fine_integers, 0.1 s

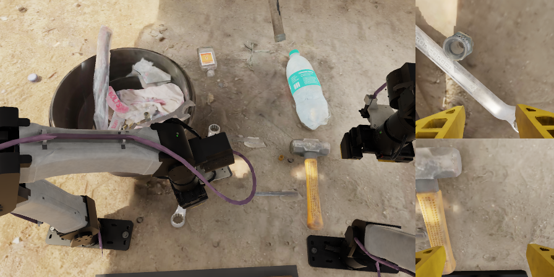R 197 -320 131, 7 1 -100, 0 -100 -1, 68. L 109 75 67, 8 -5 -100, -88 -47 -4, 42. Camera -113 12 734, 48 4 -88, 8 -100 -1
19679,-31975,13060,-31336,-43,-1084,6796,10903,7511,6655,26820,-16164,1490,4177

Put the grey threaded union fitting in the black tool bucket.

19659,-31994,13037,-31349,-42,-1070,6820,12069,5863,7277,24017,-19655,1082,4180
